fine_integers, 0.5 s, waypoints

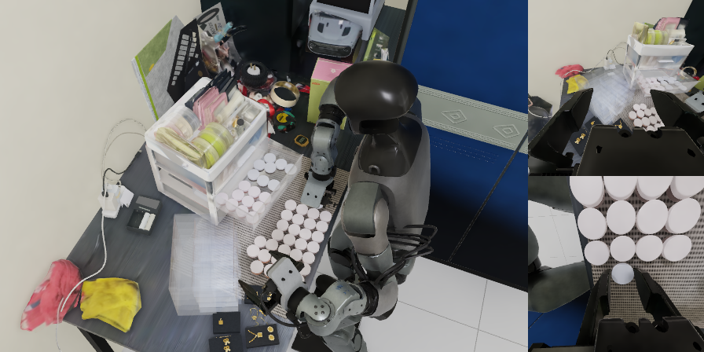R 135 -51 18, -5 16 -99, 100 -1 -5, 31. L 157 277 231, 90 -36 -24, -36 -93 5, 82. Camera -49 713 1239, 23 -53 -82, -91 -40 0
13524,-5132,1843,-21262,-21020,-1221,3108,15713,27691,23083,22514,-3788,17476,8178

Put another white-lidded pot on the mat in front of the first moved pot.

16751,-4031,17015,-16169,-24982,-973,4160,15713,27685,23091,22515,-3798,17477,8180
